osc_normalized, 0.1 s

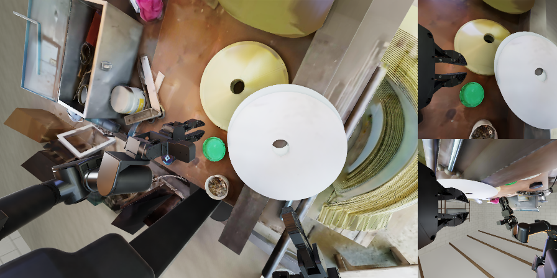R 256 -260 190, 52 85 0, 0 0 100, 27. L 289 118 106, 29 -13 -95, -90 -38 -22, 21. Camera 468 -117 707, -30 28 -91, 48 -79 -40

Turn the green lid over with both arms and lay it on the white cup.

[0.000, 0.000, 0.000, 0.000, 0.000, 0.000, 0.46, -0.146, -0.017, -0.035, -0.060, 0.084, 0.109, 0.57]
